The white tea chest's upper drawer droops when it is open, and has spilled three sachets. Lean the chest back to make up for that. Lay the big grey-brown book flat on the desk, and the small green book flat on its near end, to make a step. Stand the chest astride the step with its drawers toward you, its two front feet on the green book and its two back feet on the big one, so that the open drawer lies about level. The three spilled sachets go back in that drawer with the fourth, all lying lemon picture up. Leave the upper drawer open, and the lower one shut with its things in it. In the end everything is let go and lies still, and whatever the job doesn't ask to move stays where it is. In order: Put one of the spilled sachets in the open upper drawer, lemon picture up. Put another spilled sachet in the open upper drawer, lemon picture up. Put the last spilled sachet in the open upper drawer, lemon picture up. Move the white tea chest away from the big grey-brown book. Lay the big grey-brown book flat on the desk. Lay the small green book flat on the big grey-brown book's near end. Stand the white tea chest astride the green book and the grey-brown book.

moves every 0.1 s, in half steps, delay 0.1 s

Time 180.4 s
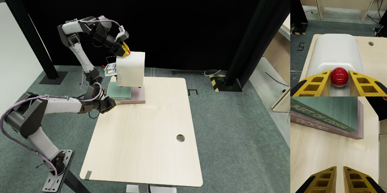C546 R456687409552566555574434509008 L477624451582557494498494400024

L511548511513486509490
L511540511513486509490
L513536511513486507490
L513536511513486507490
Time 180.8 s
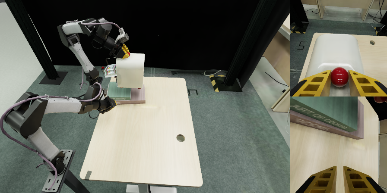C546 R456687409552566555574434509008 L477625451582558495498494400024

L513536511513486507490
L513536511513486507490
L513532511513488507490
L513524509510490505490
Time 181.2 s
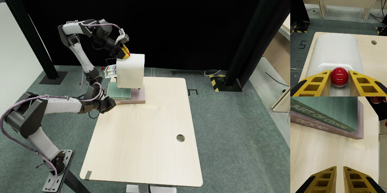C546 R456687409552566555574434509008 L478627451581558499501496400024

L509518507508494503490
L503510506506496501490
hold
hold
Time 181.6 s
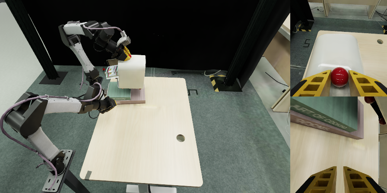C546 R456687409552566555574434509008 L478629452580559503504499400024

hold
hold
hold
L500516500
L502532500
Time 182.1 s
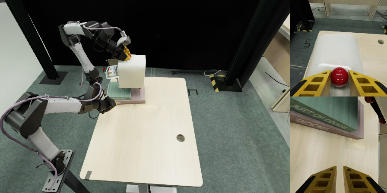C546 R456687409552566555574434509008 L479630452580559504505500400024

L500544500
L496540504498500498490
L495528506496500496490
L493518507496500494490
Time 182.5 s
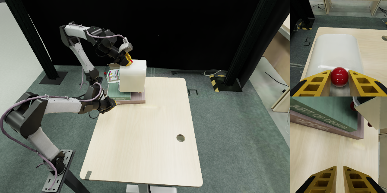C546 R456687409552566555574434509008 L480640452579561505505501400024

L492512505496500494490
L494512504496500494490
L496512504
L496512502
